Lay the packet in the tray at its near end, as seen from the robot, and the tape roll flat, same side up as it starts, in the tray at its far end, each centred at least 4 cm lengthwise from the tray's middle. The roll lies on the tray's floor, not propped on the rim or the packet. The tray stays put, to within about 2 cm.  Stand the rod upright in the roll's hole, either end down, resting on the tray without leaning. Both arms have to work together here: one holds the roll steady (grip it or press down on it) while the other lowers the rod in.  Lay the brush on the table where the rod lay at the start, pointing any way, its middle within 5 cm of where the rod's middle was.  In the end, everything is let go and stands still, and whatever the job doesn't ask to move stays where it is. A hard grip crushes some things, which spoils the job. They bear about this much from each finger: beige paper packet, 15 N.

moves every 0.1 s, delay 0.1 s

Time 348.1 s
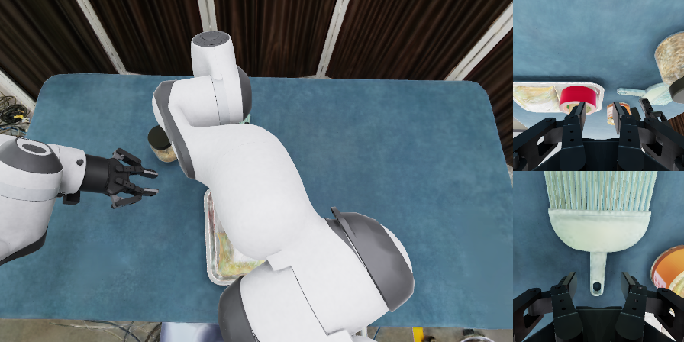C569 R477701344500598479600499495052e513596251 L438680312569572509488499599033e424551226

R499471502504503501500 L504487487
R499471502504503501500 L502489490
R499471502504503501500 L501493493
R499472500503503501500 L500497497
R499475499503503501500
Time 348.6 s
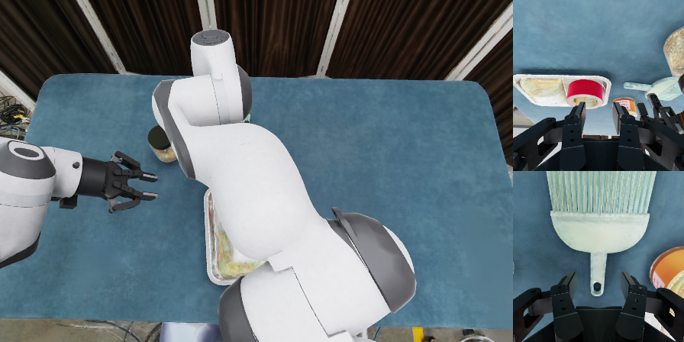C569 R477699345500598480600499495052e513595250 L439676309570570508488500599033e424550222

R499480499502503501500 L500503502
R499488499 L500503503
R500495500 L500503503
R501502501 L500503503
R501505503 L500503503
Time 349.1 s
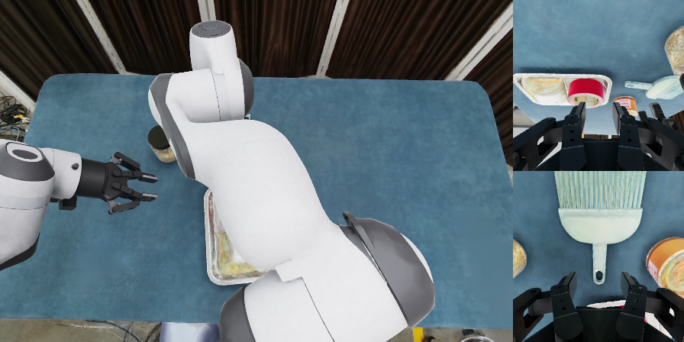C569 R477692344498598482600501492052e514589248 L440675308571570508488500599033e424550221

R500505503 L499503503
R499503504 L499503503
R499502504 L498503503
R499502504 L499503503
R499502504 L499502503
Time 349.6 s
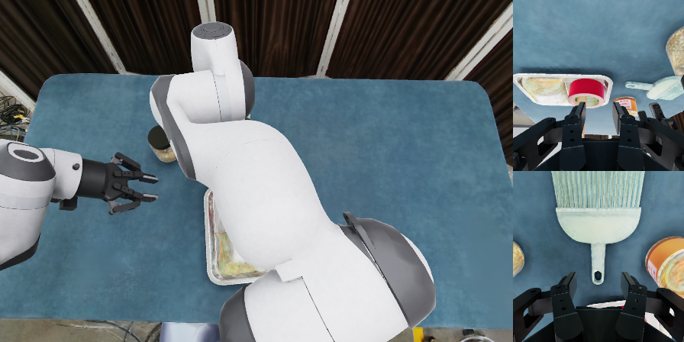C569 R477693344498598482600501492052e514589248 L440676308571570508488501599033e424550221

R499502504 L499501504
R499502504 L499500503
R499501504 L499500502
R499501503
R500500502
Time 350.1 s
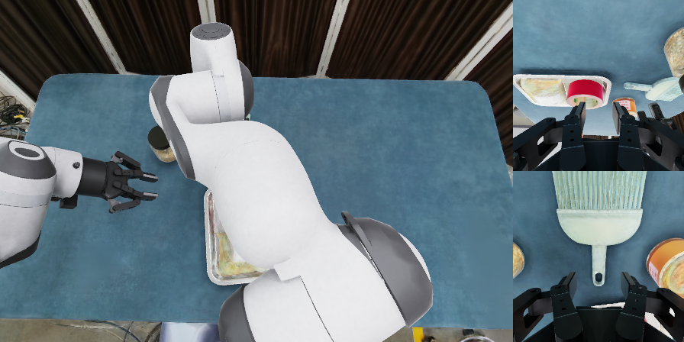C569 R477694345498598483600500492052e514590248 L439676309570571508488501599033e424550222

hold
R502499500
R502499500
R502499499
R501499499
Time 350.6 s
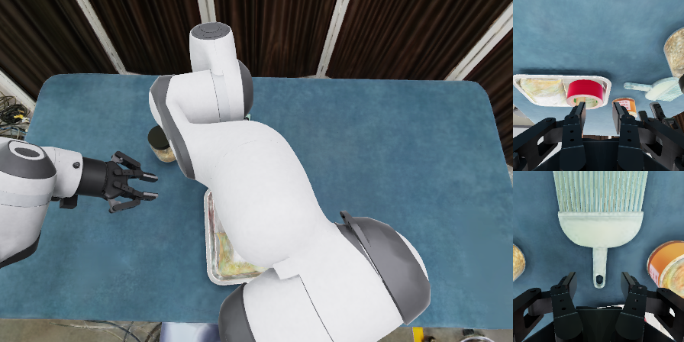C569 R477694345498599483600500492052e514591249 L439676309570571508488501599033e424550222

R500499498
R500499498
R500499498
R500500498
R499501499498500500500
R498506500497500500500
R498511502495500500500
R497522504496500500500
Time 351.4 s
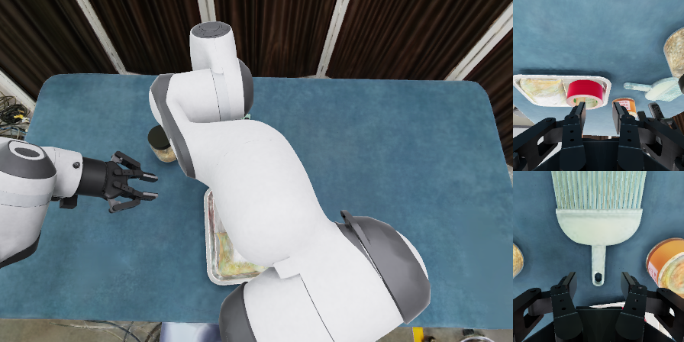C569 R477694344499598480600499492052e514592249 L439676309570571508488501599033e424550222

R496530505497500501500
R495536505
R494537503
R494532504
R493526505
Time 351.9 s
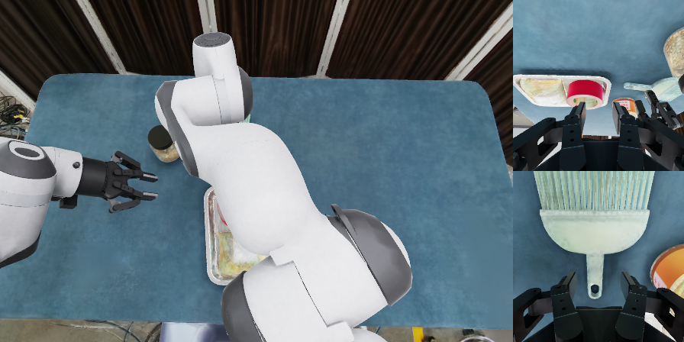C569 R478704344501597476600497493052e514599252 L439676309570571508488501599033e424550222

R493516505501501503460
R492509505501501503460
R492504505501501503460
R492502505501501503464
R495503504501501503479
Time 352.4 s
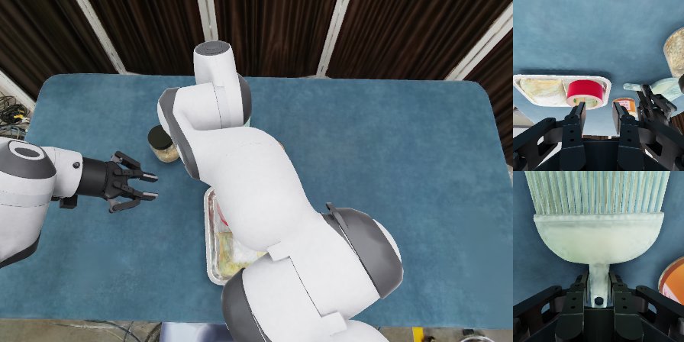C569 R478709345501597476600497493020e514602254 L439676309570571508488500599033e424550222

R495504503501501503480
R495503503501501503480
R494503503501501503490
R495497503
R496490502
R497469501
